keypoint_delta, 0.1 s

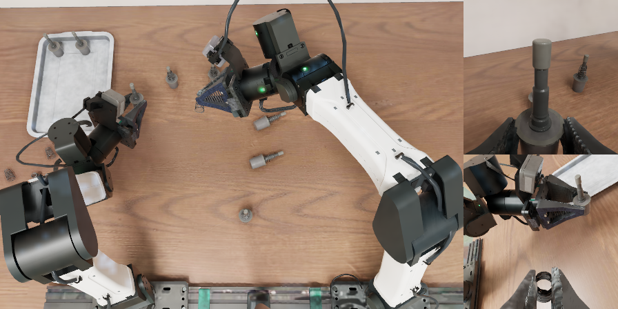R -67 653 333, -89 46 -4, 21 47 86, 13. L -230 767 382, 48 21 85, 88 -4 -48, 26. Camera 888, -2 95 32, 100 2 0

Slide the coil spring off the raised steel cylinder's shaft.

R474518515495488506493487473 L453498522414502543455499508
